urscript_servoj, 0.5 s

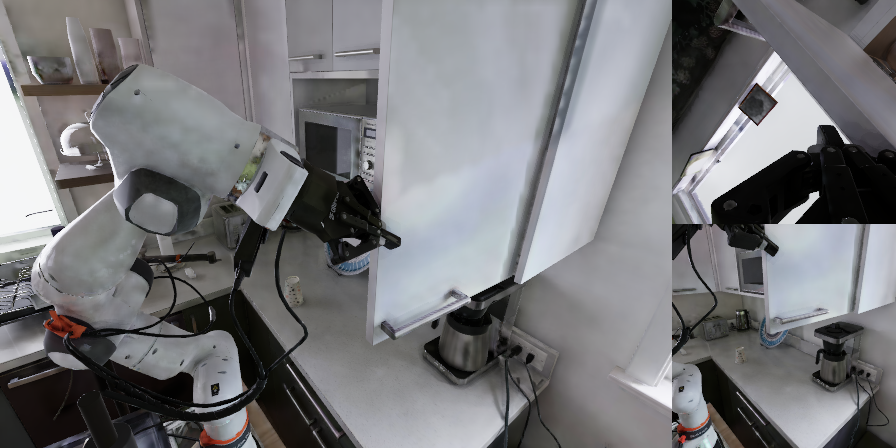R joints -18 -43 -33 -90 5 103 11, 167 -388 696, 77 -32 -55, 62 54 57, 0. Camera -135 -655 897, 56 72 -40, 79 -62 0
servoj([-0.3169, -0.7516, -0.5787, -1.5646, 0.0893, 1.7991, 0.1957])
rq_move(255)

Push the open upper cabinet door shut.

servoj([-0.4034, -0.9239, -0.4078, -1.7811, 0.0821, 1.8026, 0.2799])
